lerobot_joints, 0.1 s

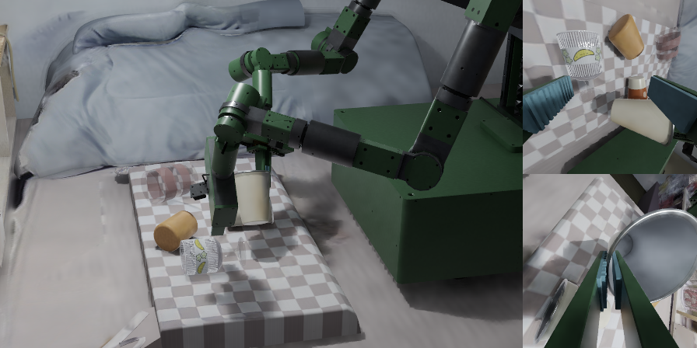R joints 118 -88 -123 -78 47 73 -94, 484 25 135, 12 64 -76, 79 40 46, 6. L joints -112 -88 116 -83 -42 85 -26, 605 146 140, 2 -57 -82, -4 -82 57, 86. Torso joints 210. Base. Camera 813 1657 912, -18 -89 -41, -98 20 0
{"right_j1.pos": 118.3, "right_j2.pos": -87.5, "right_j3.pos": -122.9, "right_j4.pos": -78.0, "right_j5.pos": 47.5, "right_j6.pos": 73.1, "right_j7.pos": -94.2, "right_grip.pos": 7, "left_j1.pos": -111.8, "left_j2.pos": -87.9, "left_j3.pos": 116.1, "left_j4.pos": -83.3, "left_j5.pos": -41.8, "left_j6.pos": 84.8, "left_j7.pos": -26.4, "left_grip.pos": 100, "t1.pos": 209.7, "forward.pos": 0.0, "left.pos": 0.0, "turn_left.pos": 0.0}

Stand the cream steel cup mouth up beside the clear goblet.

{"right_j1.pos": 123.5, "right_j2.pos": -90.1, "right_j3.pos": -129.5, "right_j4.pos": -78.2, "right_j5.pos": 39.8, "right_j6.pos": 80.5, "right_j7.pos": -93.0, "right_grip.pos": 0, "left_j1.pos": -118.3, "left_j2.pos": -91.1, "left_j3.pos": 121.9, "left_j4.pos": -74.6, "left_j5.pos": -34.8, "left_j6.pos": 90.4, "left_j7.pos": -33.7, "left_grip.pos": 100, "t1.pos": 209.7, "forward.pos": 0.0, "left.pos": 0.0, "turn_left.pos": 0.0}
